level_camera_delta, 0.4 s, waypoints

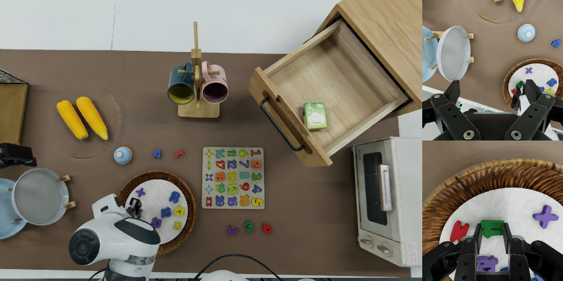R -257 824 -141, -1 100 0, 28 0 96, 32. L -433 504 10, -1 100 -10, 94 4 34, 87. Camera 859, 0 99 15, 100 0 0

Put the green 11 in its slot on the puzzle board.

R574456546500458499468 L500500500500500500499
